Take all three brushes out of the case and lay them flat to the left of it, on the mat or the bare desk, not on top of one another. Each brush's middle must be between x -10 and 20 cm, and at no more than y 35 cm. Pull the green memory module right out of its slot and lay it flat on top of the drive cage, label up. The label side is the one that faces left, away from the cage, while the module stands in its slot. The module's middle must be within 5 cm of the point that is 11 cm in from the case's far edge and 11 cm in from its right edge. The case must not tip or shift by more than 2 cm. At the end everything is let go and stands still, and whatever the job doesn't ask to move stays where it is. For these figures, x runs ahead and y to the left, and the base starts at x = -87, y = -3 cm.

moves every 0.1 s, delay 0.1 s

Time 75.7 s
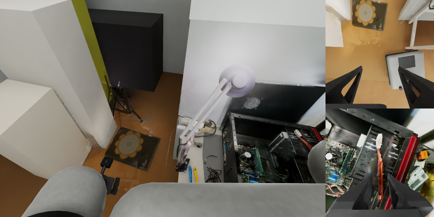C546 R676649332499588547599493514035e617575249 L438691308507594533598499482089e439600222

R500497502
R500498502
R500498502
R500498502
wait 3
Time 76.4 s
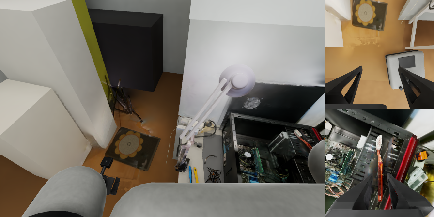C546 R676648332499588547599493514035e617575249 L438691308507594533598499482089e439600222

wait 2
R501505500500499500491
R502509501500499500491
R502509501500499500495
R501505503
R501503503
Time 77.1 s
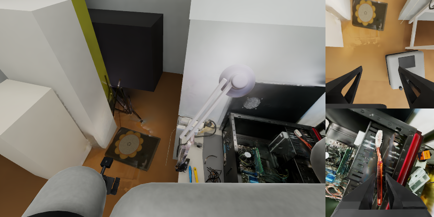C546 R677652332499588547599493515026e616576252 L438691308507594533598499482089e439600222

R500505502
R500505500
R500504500
R500502501
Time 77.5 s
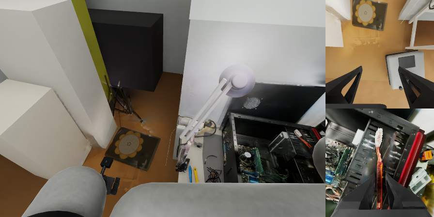C546 R677654332499588547599493516026e616576253 L438691308507594533598499482089e439600222

R500501501
R500502500
hold
hold
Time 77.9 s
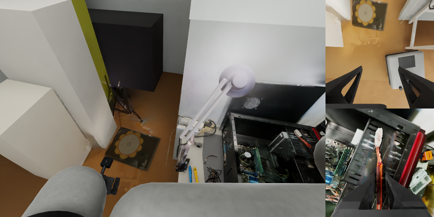C546 R677655333499588547598493516026e615576254 L438691308507594533598499482089e439600222

R499501499499500500475
R499501499499500500475
R499501499500500500486
R499500499500500500486
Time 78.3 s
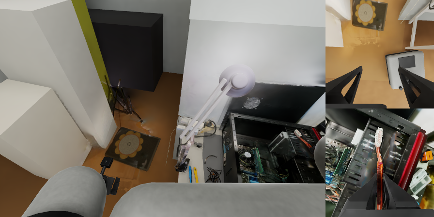C546 R677655333499588547598493516015e615576254 L438691308507594533598499482089e439600222

R499499500500500500486
hold
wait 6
R498498501
R494498501
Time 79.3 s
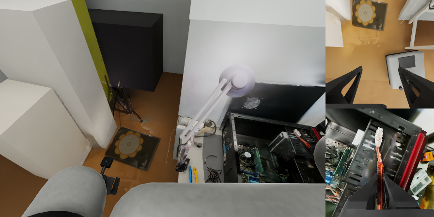C546 R676655333499588547598493516015e615576254 L438691308507594533598499482089e439600222

R493497502
R495497500
R498496500
R498494501
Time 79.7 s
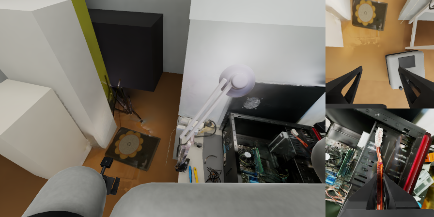C546 R673655334498588547598493517015e615577251 L438691308507594533598499482089e439600222

R496493501
R498494502
R501497500
R502498499
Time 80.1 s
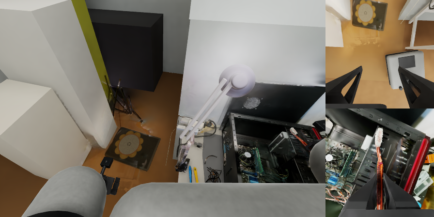C546 R671653335498588547598493517015e616577250 L438691308507594533598499482089e439600222

R502499499
R502498500
R502498501
R502498501
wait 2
R501490499
R501481499
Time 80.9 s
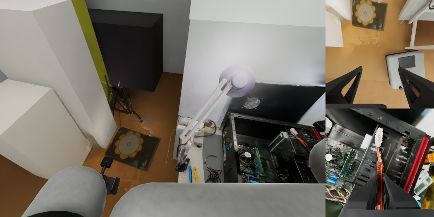C546 R672653334499588547598493516015e616577249 L438691308507594533598499482089e439600222

R499475501
R495477500
R480487499499500502490
R468494499499500503490
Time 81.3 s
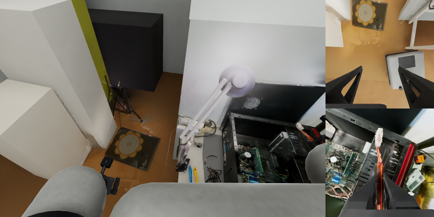C546 R672643335501588548599491515015e617575245 L438691308507594533598499482089e439600222

R461501500499500504490
R462505498498501503490
R465504499499501503490
R465502501
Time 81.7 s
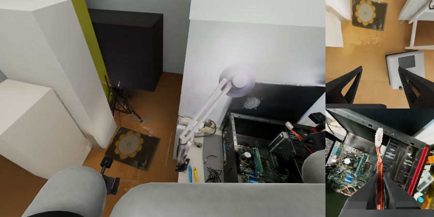C546 R657642336497589546599495515015e616579240 L438691308507594533598499482089e439600222

R465502501500501502490
R465502501499501503490
R466502501499501503490
R463501502500501503490
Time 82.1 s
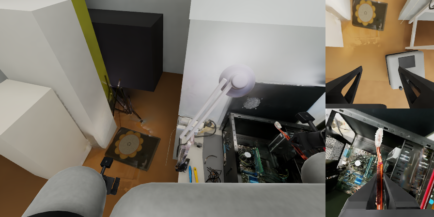C546 R643642336496589546599498512015e613583238 L438691308507594533598499482089e439600222

R464502502500500503490
R463504501499500503490
R462503501499501503490
R463501502500500504490
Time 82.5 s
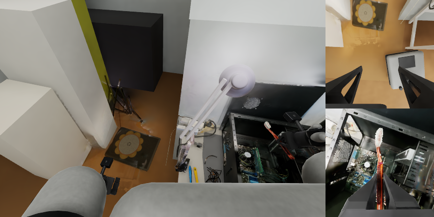C546 R631644336495589545599500511015e609587237 L438691308507594533598499482089e439600222

R464499503500500503490
R464498504500501503490
R462498505501500504490
R465498505501501503490
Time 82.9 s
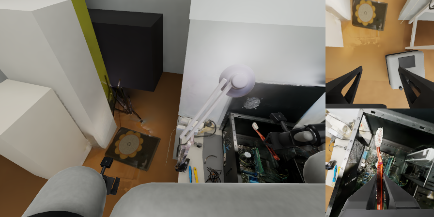C546 R617645337492590544599504510015e604593237 L438691308507594533598499482089e439600222

R462498505
R463498505501500503490
R465497505500500503490
R465497505500501502490
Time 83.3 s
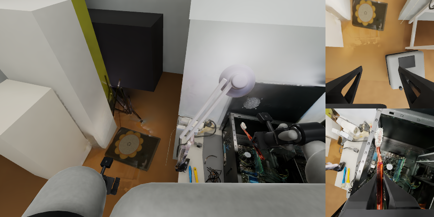C546 R602646337490590543599507509015e597599239 L438691308507594533598499482089e439600222

R464496506501500503490
R465497505501501503490e485508506
R465497505e484508507
R464497505500500503490
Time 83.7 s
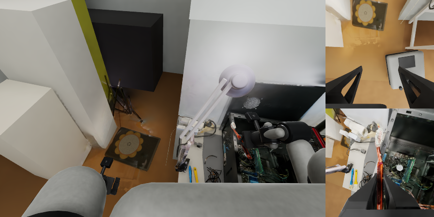C546 R590646338488590543599510507015e591603241 L438691308507594533598499482089e439600222

R466499504500501503490
R465501504501501503490
R464501503501500503490
R469508500501501502490
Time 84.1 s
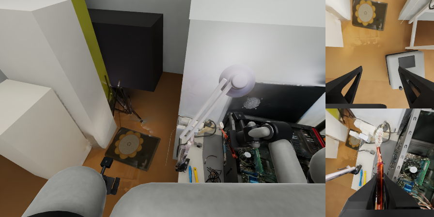C546 R576647340485589543599513507015e582607243 L438691308507594533598499482089e439600222

R470516498501502501490
R472519496
R478524494500502501490
R484528494501503499490
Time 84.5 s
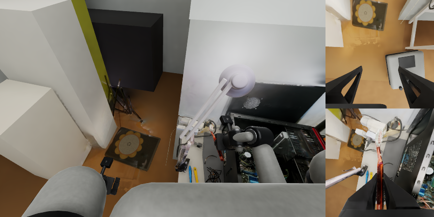C546 R565653339485589544599514505015e575610241 L438691308507594533598499482089e439600222

R485528492501503499490e479505487
R486530491500503499490e478504487
R484532493501502501490
R486530493501502501490
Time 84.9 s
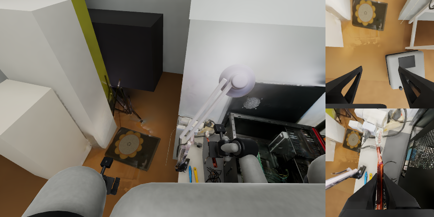C546 R559666336491588546599510501015e567612236 L438691308507594533598499482089e439600222

R490530491501502499490e481502489
R487531492501502499490e477502491
R483530491
R487528493501501501490
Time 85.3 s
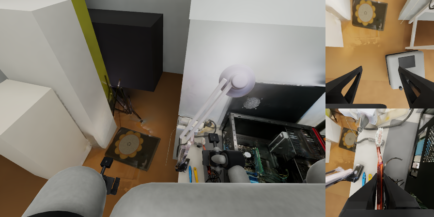C546 R557678333494589546600507498015e562613233 L438691308507594533598499482089e439600222

R492524497
R492517497501501501490e483500499
R493514499e482500500
R493513501
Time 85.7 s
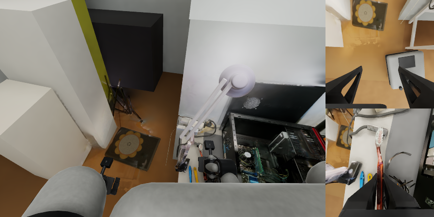C546 R554687331495588547600507497015e559613233 L438691308507594533598499482089e439600222

R498513501
R500507502
R499505502
R499504504
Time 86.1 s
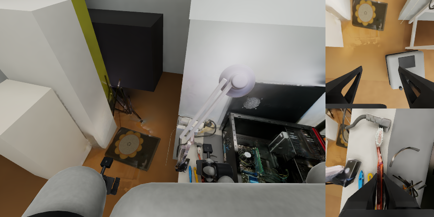C546 R553692329495589546600507497015e556613233 L438691308507594533598499482089e439600222

R500506503e492500504
R500504505e491500504
R498504505
R497506503
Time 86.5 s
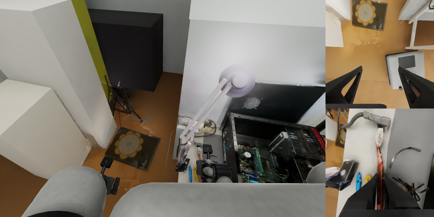C546 R553695330495588547600507496015e554613234 L438691308507594533598499482089e439600222

R499503503
R500498505
R500498503501500501514
R500498503501500500510
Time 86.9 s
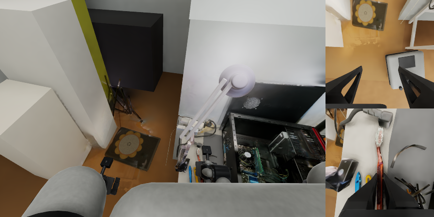C546 R553697330495589546600508496015e554613234 L438691308507594533598499482089e439600222

R500498503501500500508
R499498503
R499498503
R499499502
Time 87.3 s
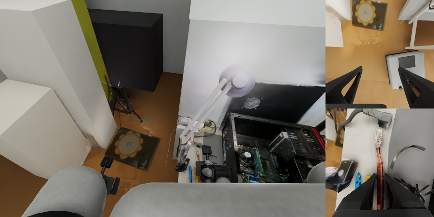C546 R553696330495588547600508496024e554613234 L438691308507594533598499482089e439600222

hold
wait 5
R500488500
R500476500
R502467501
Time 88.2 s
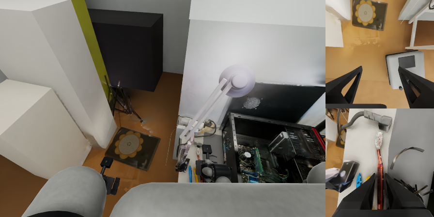C546 R554693331495588548600508496024e554613234 L438691308507594533598499482089e439600222

R500465500499499501500
R504463499497497502500
R508457504498497502500
R512454510499496503500
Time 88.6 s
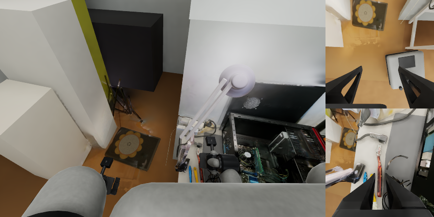C546 R555679332493588546600509498024e556613233 L438691308507594533598499482089e439600222

R515450515499497503500
R517451514499497502500
R515451513499496502500
R525457510499497501500
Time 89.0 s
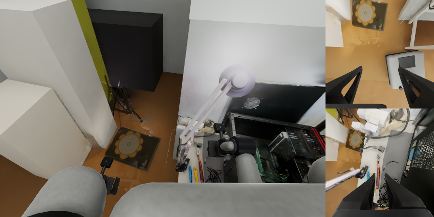C546 R561660337487589544599514502024e563613239 L438691308507594533598499482089e439600222

R533461509500498501500
R536474504500501499500
R534484500500503497500
R528490497499504497500
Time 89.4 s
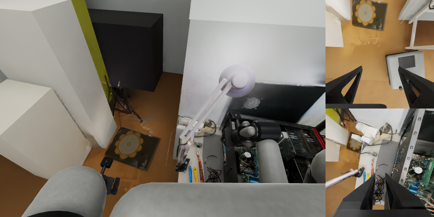C546 R574647341486588545599515502024e572611244 L438691308507594533598499482089e439600222

R533495495498504496500
R536498496499504496500
R535501495499504497500
R531501495500503498500
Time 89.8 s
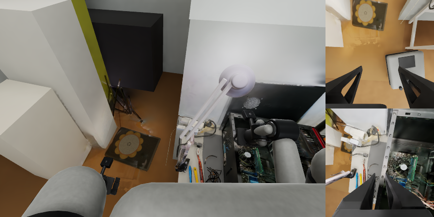C546 R590645340494589545599509494024e579608244 L438691308507594533598499482089e439600222

R533501496500504498500
R532501496499504498500
R531502495499504498500e518491496
R534499497500504497500e519490495
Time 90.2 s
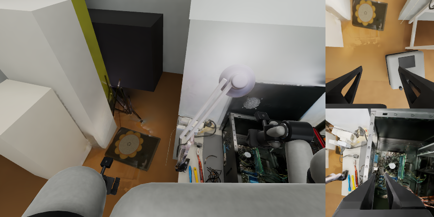C546 R602645339497589545599509489024e584606243 L438691308507594533598499482089e439600222

R537499496500504495500
R534502496500504497500
R534504496500504497500
R533505495499505497500
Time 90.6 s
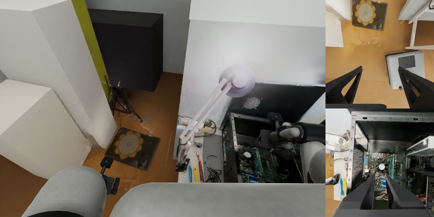C546 R615646338505589546598504483024e589604242 L438691308507594533598499482089e439600222

R528512497500504498500
R526520498500503498500
R524522496499502498500
R514527497
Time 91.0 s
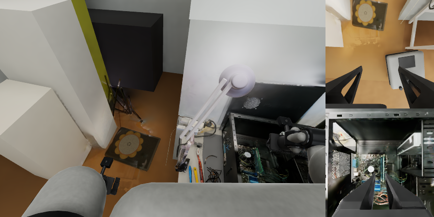C546 R628652336510588546597501476024e592603242 L438691308507594533598499482089e439600222

R505533499
R501533498
R501530498
R500527500
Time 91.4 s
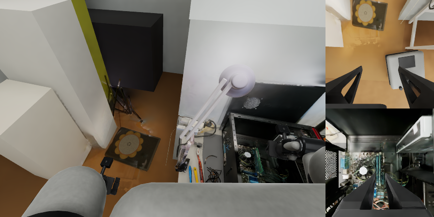C546 R631664336511589545597500476024e592602242 L438691308507594533598499482089e439600222

R497525500
R497519500
R497511502
R498509502
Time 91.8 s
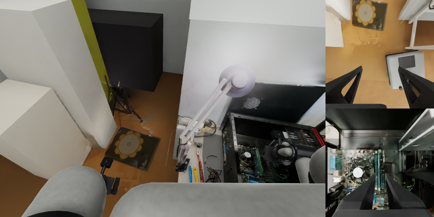C546 R631673335511589545597500476024e591603244 L438691308507594533598499482089e439600222

R498509502
R497510500
R497509500
R497507500
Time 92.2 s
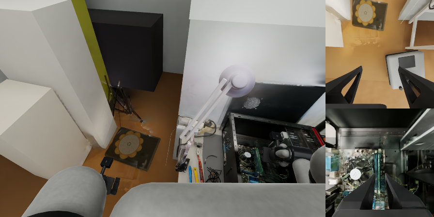C546 R632677336511589545597500476024e591603245 L438691308507594533598499482089e439600222

R497507500
R497508500
R497506500
R497502501
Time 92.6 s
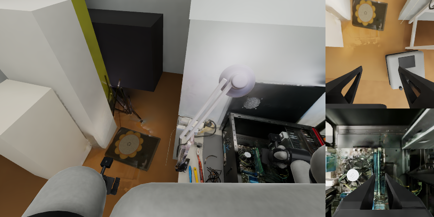C546 R632680335511589545597500476024e590603246 L438691308507594533598499482089e439600222

R497500501
R497500501
R497501500
R497501500
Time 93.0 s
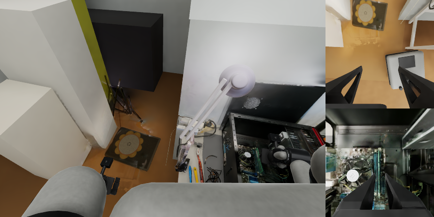C546 R631680336511589545597500476024e590603246 L438691308507594533598499482089e439600222

hold
hold
hold
R500505500
R500509501500500499500
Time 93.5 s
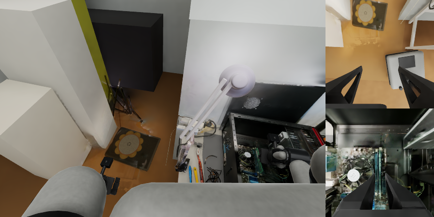C546 R631680336511589545597500477024e590603246 L438691308507594533598499482089e439600222

R499509500
R499506501
R501505501
R501505501
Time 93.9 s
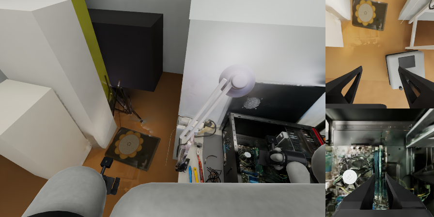C546 R631685336512589545597499477024e590603247 L438691308507594533598499482089e439600222

R500504501
R500504501
R500505501
R499503500
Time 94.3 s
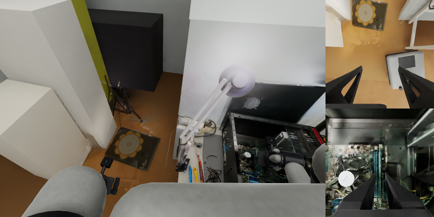C546 R631687336512589545597499477024e589603248 L438691308507594533598499482089e439600222

R499500501
R500498501501500500477
R500498501501500500477
R500499500500500500490
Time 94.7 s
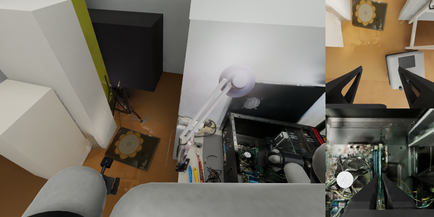C546 R631687336512588545597499477006e589603249 L438691308507594533598499482089e439600222

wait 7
R500496499
R500493500
R500491500
R500489501
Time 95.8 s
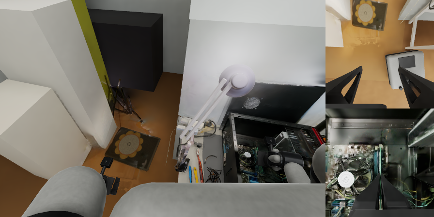C546 R631686336512588545597499477001e589603248 L438691308507594533598499482089e439600222

R500486501
R500484501
R503482497
R503482495
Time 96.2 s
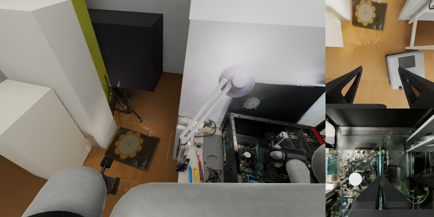C546 R630680338511588547597500478001e590603247 L438691308507594533598499482089e439600222

R503489495
R503496496
R502500495
R502500496
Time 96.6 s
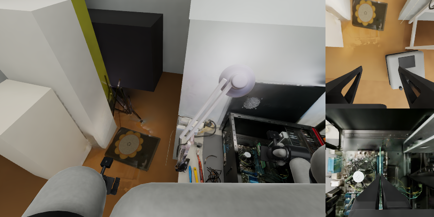C546 R630677338511588547598500478001e590603246 L438691308507594533598499482089e439600222

R503499496
R502499496
R503499497
R502499499
hold
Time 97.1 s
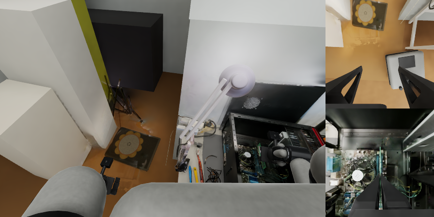C546 R630677337511588546597500477002e590603245 L438691308507594533598499482089e439600222

hold
R501488500500503500499
R500477500500506500499
R499462503501509500499
R496456502501510501499
R498452501501511501499
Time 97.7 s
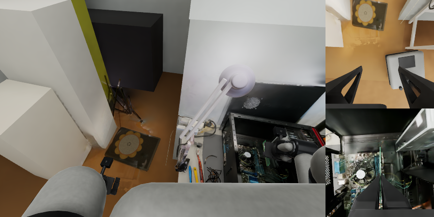C546 R632666336516588544595499467002e588604245 L438691308507594533598499482089e439600222

R499452502501512501499
R506458506503512503499
R514461511506513505499
R522474509508512508499
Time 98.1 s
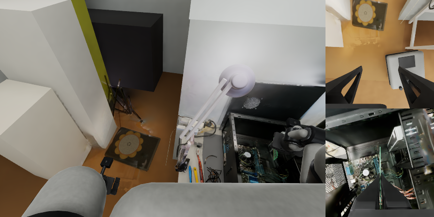C546 R634649335522588541587501451002e583606250 L438691308507594533598499482089e439600222

R521486510511510512499
R526496508512509513499
R529499510512509513499
R532497512513509512499
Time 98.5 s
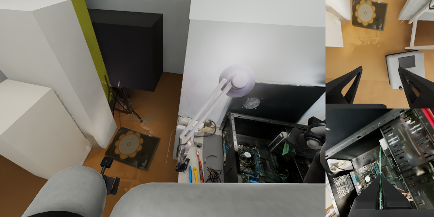C546 R645645336516586549576521439002e584603257 L438691308507594533598499482089e439600222

R535494513513509511499
R535495512513509511499
R535495512513510511499
R522494509508506506499
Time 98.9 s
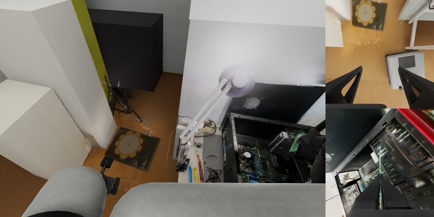C546 R659646338509579560562543434002e590597263 L438691308507594533598499482089e439600222

R519494509508504506499
R520496511510505508499
R521497506507506506499
R515497507506504503499
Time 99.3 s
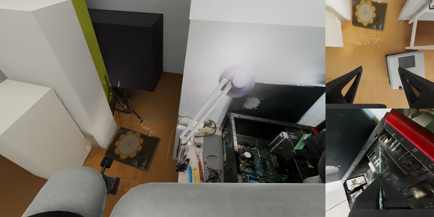C546 R667647339506574567551555434002e596590267 L438691308507594533598499482089e439600222

R511501509506502502499
R508504505504502502499
R503504505
R501502507
